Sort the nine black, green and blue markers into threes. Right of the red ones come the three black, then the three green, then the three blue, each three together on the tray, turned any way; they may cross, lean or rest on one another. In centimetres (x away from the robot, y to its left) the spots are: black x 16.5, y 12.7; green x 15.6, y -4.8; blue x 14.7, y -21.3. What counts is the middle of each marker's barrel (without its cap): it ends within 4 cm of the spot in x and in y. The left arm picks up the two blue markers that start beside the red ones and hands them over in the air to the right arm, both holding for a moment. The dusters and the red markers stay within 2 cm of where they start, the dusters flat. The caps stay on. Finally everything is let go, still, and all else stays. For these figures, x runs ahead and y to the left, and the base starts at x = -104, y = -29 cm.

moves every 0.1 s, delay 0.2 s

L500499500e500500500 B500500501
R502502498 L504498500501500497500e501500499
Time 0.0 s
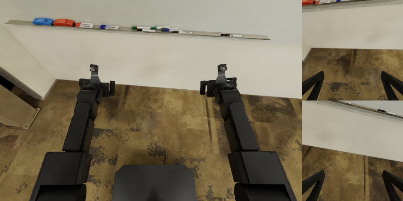C561 R575632351509553584598482500099e581608233 L440632350492554584599513501099e433609233

R502503498 L506495501503500495500e500500498
R501502499 L507493501504499493500e499500498
R501501499 L507491500505499491500e498500497
R501502499 L509487500507499490500e496499496
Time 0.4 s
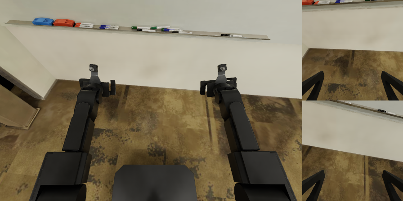C561 R575632351509553584598482500099e581608233 L441632350494552585600508502099e433609233

R501501499 L508485499508498488500e495499495
L510487496507499487500e494499493
L510488494507499485500e494499492
L509487494508498484500e493499491
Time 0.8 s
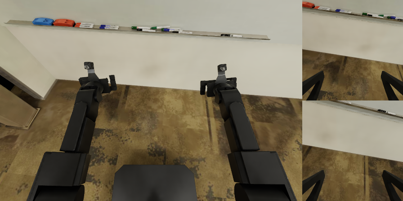C561 R575632351509553584598482500099e581608233 L445625352501542591599487504099e431608232

L508487493507497484500e493498492
L508488492506496482500e493498492
L508488491506496481500e492498491
L507490490505496481500e492498491
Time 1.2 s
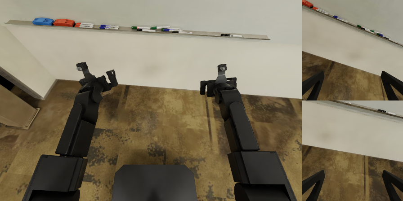C561 R575632351509553584598482500099e581608233 L447618352506530595592461507099e428607230

L506493488503495481500e492498491
L506496487501495480500e492497491
L507498486500495480500e491497491
L507501484498494481500e491497491
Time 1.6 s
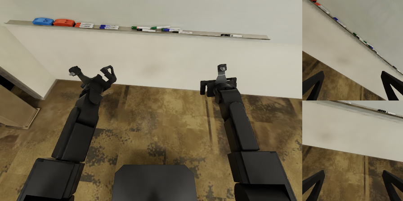C561 R575632351509553584598482500099e581608233 L448615349505522597575434511099e425606228

L509505483497495481500e491497491
L511508481496496481500e492497490
L510512480493495482500e492497491
L512514478491496483500e492497491
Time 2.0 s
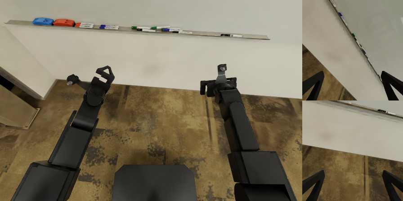C561 R575632351509553584598482500099e581608233 L450616345503524597550416519099e422605226

L515513478491497485500e492497492
L516514476490497486500e492497492
L518516474489498487500e492496492
L519516473488499487500e493497492
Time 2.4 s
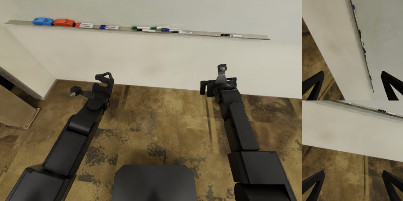C561 R575632351509553584598482500099e581608233 L453621338502534594529410532099e419604225

L519515473488500489500e494497492
L518513473489500490500e494497493
L519513472489501491500e494497493
L518512472489502493500e495497493
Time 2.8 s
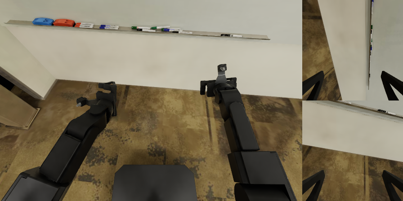C561 R575632351509553584598482500099e581608233 L460627329507550586509413549099e416603223

L518510474490502493500e496498494
L516508477491502494500e496498495
L514507478492502496500e497498495
L511505481494502497500e497498495
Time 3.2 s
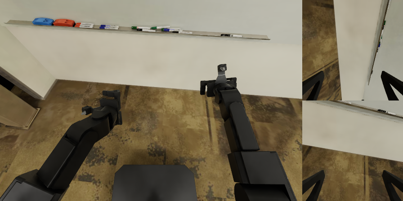C561 R575632351509553584598482500099e581608233 L465631321512560579502420560099e414602222

L510504484495502497500e498499495
L507504488496502498500e499499496
L505502492e500500496
L504502493
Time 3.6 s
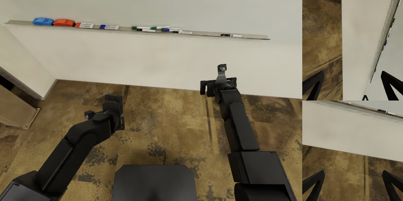C561 R575632351509553584598482500099e581608233 L468633316516565574500425566099e413601221

L503501494
L503501494
L503501494
L503501494
L502501496
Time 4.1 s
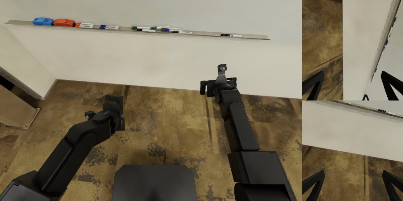C561 R575632351509553584598482500099e581608233 L469633316516565574500425566099e413601221

L502500498
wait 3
Re500500500
R499498501501500502500e501500499
R497495501503501505500e502500498
R495492501505501508500e503500497
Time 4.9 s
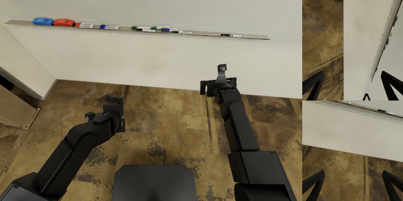C561 R575632351509553584598483500099e581608233 L469633315517566573500425567099e413601220

R494489501507501510500e504499496
R494487499507501511500e505499494
R495488496507502512500e507499493
R495485496508503514500e508498492
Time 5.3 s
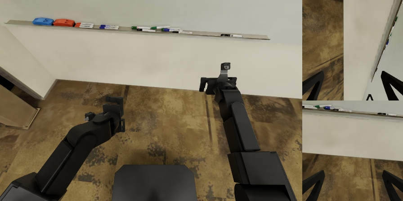C561 R572628352505547588600496497099e581608233 L469633315517566573500426567099e413601220

R495485496508502515500e509498492
R496484495508503517500e509498492
R498485493508505518500e509498491
R497486492507505518500e509498491
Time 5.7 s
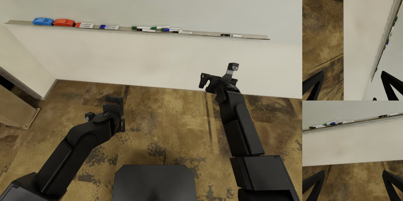C561 R570622352499536593597525492099e584608230 L469633315517566573500426567099e413601220

R496489490505505519500e509497491
R498490490505506520500e510497491
R498493488504506520500e510497490
R498497486501507520500e510497490
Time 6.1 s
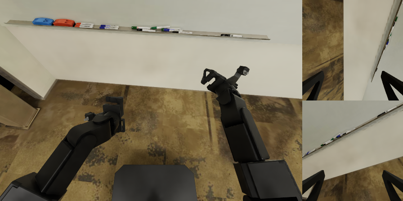C561 R570617349499527596583554486099e586607227 L469633315517566573500426567099e413601220

R497500485499507520500e510496490
R494501484498506520500e510496490
R493504483497505519500e510496490
R491508481495505518500e510496490
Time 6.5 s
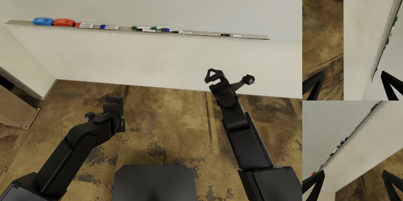C561 R569617344502527596559577477099e589606224 L469633315517566573500426567099e413601220

R490511480493505517500e510496491
R487511479492504517500e510495491
R485511477491503515500e510495491
R484512476490502514500e509495491
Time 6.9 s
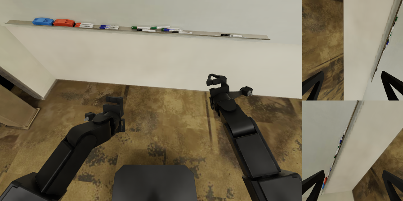C561 R566622338501536593535587466099e592605221 L469633315517566573500426567099e413601220

R482511475490501513500e509496491
R482510475490500511500e508496492
R482510475490499510500e508496493
R483509476490499509500e507496493
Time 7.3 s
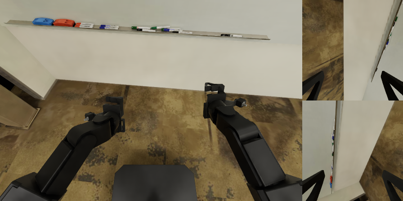C561 R559628328495551586512586450099e594604219 L469633315517566573500426567099e413601220

R484507477491498508500e507496494
R485505479492498507500e507496495
R487505480493498505500e506496495
R489504484495498503500e505497496
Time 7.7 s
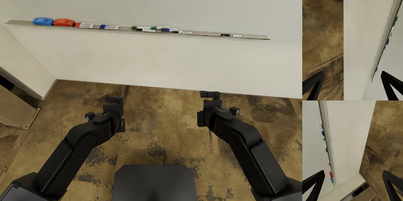C561 R552632319487561578501579439099e596603217 L469633315517566573500426567099e413601220

R491503487496498503500e504498497
R495501491497498502500e504498498
R499500494e503498498
R500500497
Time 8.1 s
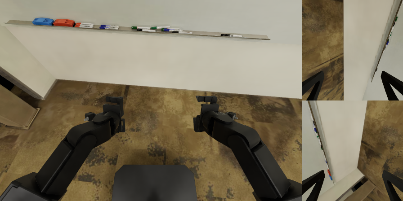C561 R549633315483565574499575434099e597603216 L469633315517566573500426567099e413601220

R501500497
R501501497
R501501497
R500501498
R500500498
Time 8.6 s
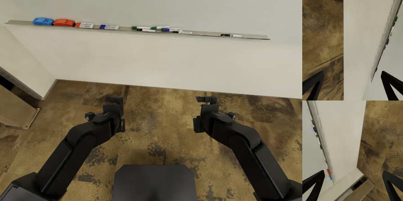C561 R549633315483565574500575434099e597602216 L469633315517566573500426567099e413601220

hold
hold
hold
hold
